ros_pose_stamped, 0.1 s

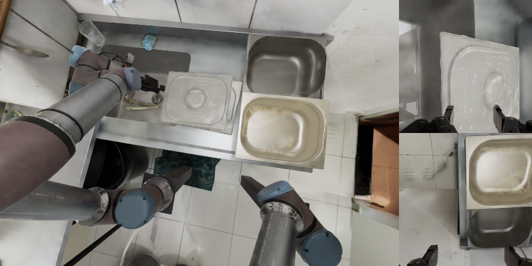R 378 -346 418, 47 3 -88, 0 100 3, 88. L 468 347 73, -2 -73 -68, -1 -68 74, 57. Camera 232 66 752, 10 10 -99, 16 -98 -9
right_pose: {position: {x: 0.3784, y: -0.3460, z: 0.4184}, orientation: {x: 0.002, y: 0.970, z: 0.017, w: 0.243}}
right_gripper: {position: 0.0876}
left_pose: {position: {x: 0.4679, y: 0.3469, z: 0.0731}, orientation: {x: 0.916, y: -0.011, z: -0.008, w: 0.401}}
left_gripper: {position: 0.0572}

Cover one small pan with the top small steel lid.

left_pose: {position: {x: 0.4679, y: 0.3910, z: 0.0531}, orientation: {x: 0.910, y: 0.006, z: -0.002, w: 0.414}}
left_gripper: {position: 0.0578}
